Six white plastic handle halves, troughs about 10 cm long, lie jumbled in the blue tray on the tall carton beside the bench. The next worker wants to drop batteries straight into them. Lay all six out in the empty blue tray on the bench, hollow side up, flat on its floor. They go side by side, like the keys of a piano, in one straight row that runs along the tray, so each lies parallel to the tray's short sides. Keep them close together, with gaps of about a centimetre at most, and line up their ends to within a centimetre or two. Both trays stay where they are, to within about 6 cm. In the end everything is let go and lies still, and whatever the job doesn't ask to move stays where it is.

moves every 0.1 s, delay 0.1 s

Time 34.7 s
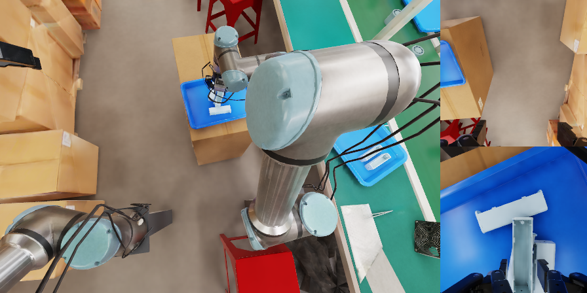C573 R509698374499600501401499515042 L399589317496587549400500491088

R501504501501500500460
R501502501501500500460
R501501501501500499460
hold
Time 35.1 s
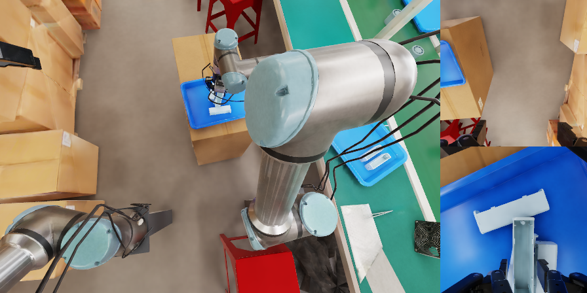C573 R509699374499600501401499515027 L399589317496587549400500491088

R501501500500500499473
R500501500500500500477
R499497500500500500477
R499494500500500500477
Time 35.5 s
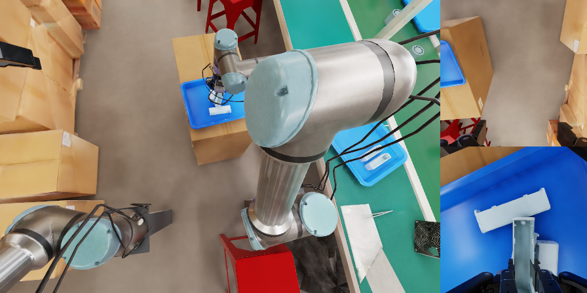C573 R509699374500600501401499515023 L399589317496587549400500491088

R499484500
R499475500
R499466501
R499462501
R499466501
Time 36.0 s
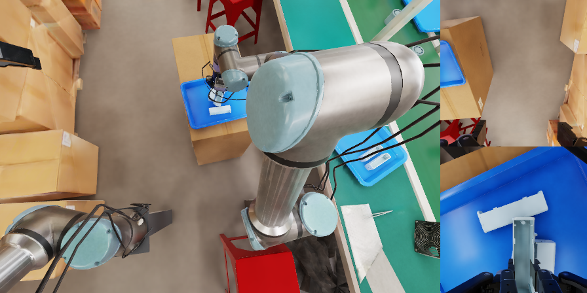C573 R509694374500600501401500515023 L399589317496587549400500491088

R499471501
R499480501
R499486501
R499491501
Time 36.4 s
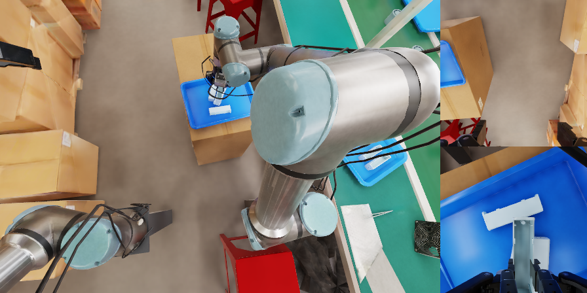C573 R509688374500600501401500515023 L399589317496587549400500491088

R499494501
R499496501
R499497501
R499497501
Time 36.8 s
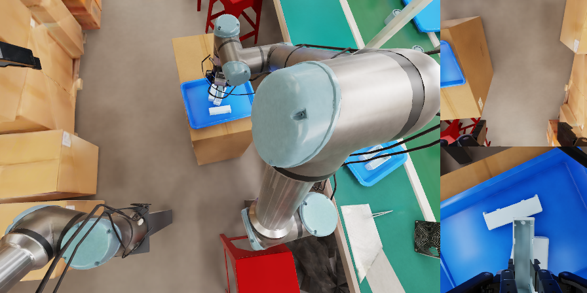C573 R509687374500600501401500515023 L399589317496587549400500491088

R500498500
hold
hold
hold
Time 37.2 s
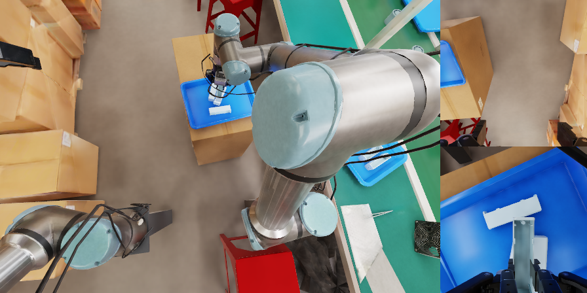C573 R509687374500600502401499515023 L399589317496587549400500491088

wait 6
R507499498500501500490
R513498495500502500490
R533496488499505500490
R550493481500508500490
R572490473500512500490
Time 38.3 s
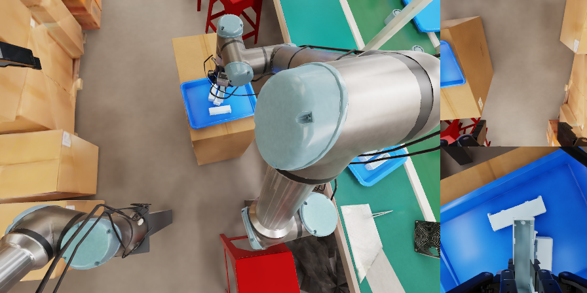C573 R514687372500600501402500518023 L399589317496587549400500491088

R588488466500514500490
R599487462500516500490 L501501500
R605486459500517500490 L503502501500501500500
R608486457500518501490 L514511505498504502500
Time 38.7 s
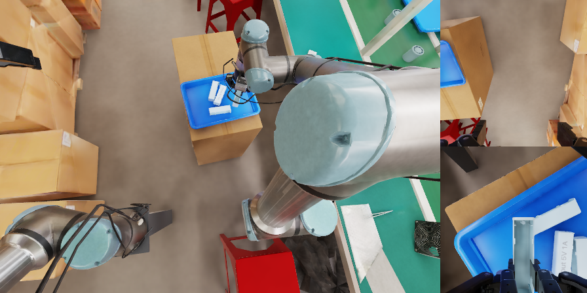C573 R536684364500600501404500529023 L400589317496587549400500491088

R609486456500518501490 L524520508497508504500
R610486456500518501490 L542536514494513507460
R610487456499518500490 L558549519492518509460
R610487455499518500490 L571560524490523511460
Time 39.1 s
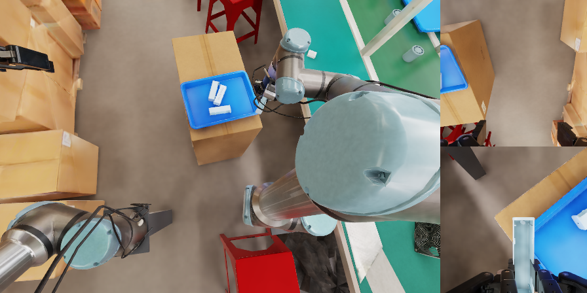C573 R566680353499600501411499545023 L408596320496589545400495501080

R610487455499518500490 L580567527489526511490
R610486455499518500490 L585571528488528512475
R610486455499518500490 L588574528488529511490
R610486455500518500490 L589575528488530511500
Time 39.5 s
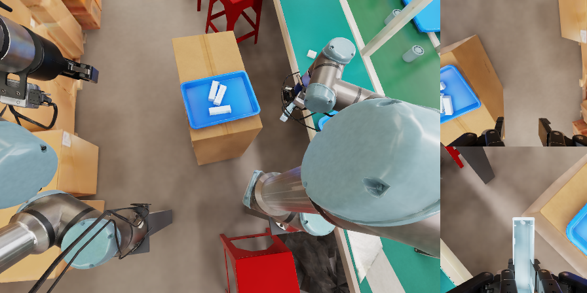C573 R593677343499600500419499558023 L428612327497593537404487524047

R610486455500518500490 L590575528488530510500
R611486455500518500490 L590576528488531509500
R611486455500518500490 L590576528488531509500
R611486455499518500490 L590576528488531508500
